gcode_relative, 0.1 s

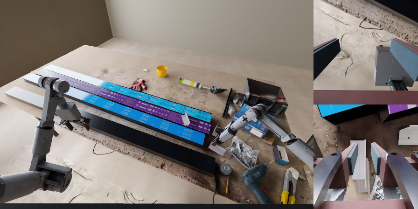R 539 -358 48, 13 16 -98, 78 -62 0, 23. L 533 410 192, 4 1 -100, 1 -100 -1, 78. Base. Camera 114 1 803, 71 0 -71, 0 -100 0

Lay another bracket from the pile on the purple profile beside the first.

T1 G91 G1 X0.9 Y1.2 Z-5.7 A0.0 B0.0 C0.0 S23.9
